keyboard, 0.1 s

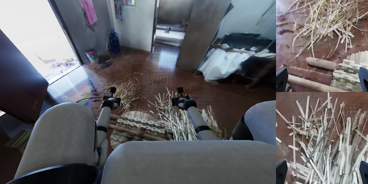R 346 625 519, 13 67 73, 97 -22 3, 89. L -225 620 520, -15 66 73, 97 22 -1, 89. Base. Camera 1083, -1 71 70, 100 1 0

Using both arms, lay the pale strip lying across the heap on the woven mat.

R> d1 f2 s1 q1 x40 L> d2 f1 s1 e1 x40
